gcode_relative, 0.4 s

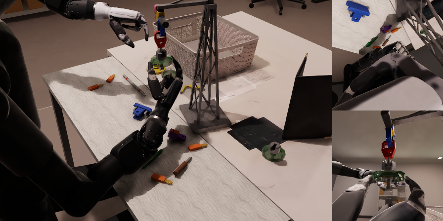R 451 2 224, -5 70 71, 100 4 3, 60, tips 6 82 173, 7 159 179, -12 101 122, -23 102 121, -37 101 123. L 452 143 228, -6 -81 -58, 86 -34 39, 37, tips 29 105 163, 31 165 168, 30 111 106, 50 114 101, 65 118 97. Camera 47 -779 683, 39 72 -58, 88 -48 -1

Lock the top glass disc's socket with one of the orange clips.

T1 G91 G1 X0.0 Y0.0 Z0.0 A0.0 B0.0 C0.0 S45.0
T2 G91 G1 X-27.7 Y-0.9 Z-34.8 A9.1 B-6.4 C-5.4 S34.1
